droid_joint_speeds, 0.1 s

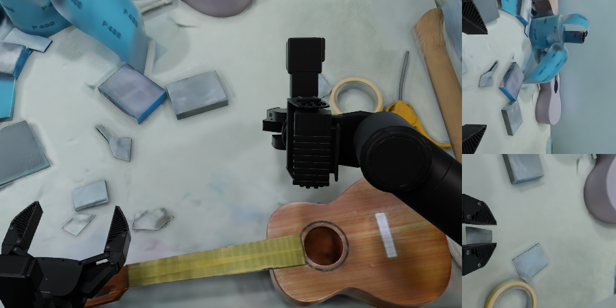R joints -37 -28 47 -104 -97 37 -78, 522 -87 73, 60 -2 -80, -5 -100 -1, 25. L joints 46 13 7 -147 13 24 0, 370 233 140, 95 -12 -29, -13 -99 0, 108. Camera 133 39 781, 42 -3 -91, -6 -100 0

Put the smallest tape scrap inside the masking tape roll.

[0.04, -0.04, -0.14, 0.11, 0.01, -0.21, -0.15, 1.00, 0.00, 0.00, 0.00, 0.00, 0.00, 0.00, 0.00, 0.00]
